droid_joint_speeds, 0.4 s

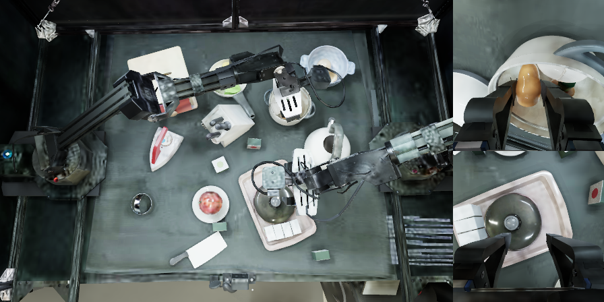R joints 17 -4 36 -10 38 24, -85 -117 82, 0 35 -94, 100 -1 0, 47. L joints 18 57 -53 -18 70 11, 135 -154 32, -19 -34 -92, 96 13 -25, 25. Camera -196 25 925, 24 1 -97, -1 -100 -1

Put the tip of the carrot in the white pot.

[0.00, 0.00, 0.00, 0.00, 0.00, 0.00, 0.26, 0.00, -0.01, 0.02, 0.00, -0.02, 0.00, 0.71]
